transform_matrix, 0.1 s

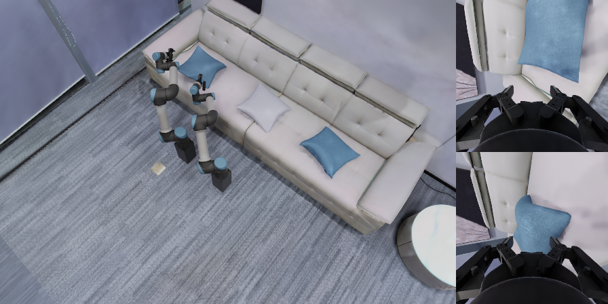R 568 497 573, 79 42 -45, -41 -19 -89, 85. L 542 847 689, 76 11 -64, -62 -14 -77, 85. Camera -813 -1030 2933, 35 30 -89, 64 -76 0
right matrix: 0.460 -0.406 0.790 0.568 -0.888 -0.189 0.420 0.497 -0.022 -0.894 -0.447 0.573; gripper: 0.085
left matrix: 0.176 -0.620 0.764 0.542 -0.984 -0.143 0.111 0.847 0.040 -0.771 -0.635 0.689; gripper: 0.085

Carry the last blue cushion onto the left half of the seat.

done
